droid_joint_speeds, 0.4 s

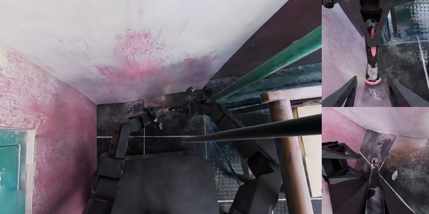R joints -37 42 64 -75 -101 16 47, 429 -148 246, 9 79 -60, 36 -59 -72, 20. L joints 16 0 -17 80 -28 -60 -3, 420 -69 239, 32 -84 -45, -92 -16 -34, 47. Camera 306 -11 1138, 15 -6 -99, -8 -100 4

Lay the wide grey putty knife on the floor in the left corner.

[0.00, 0.00, 0.00, 0.00, 0.00, 0.00, 0.00, 1.00, 0.06, 0.00, -0.15, -0.14, 0.04, 0.16, 0.03, 0.53]
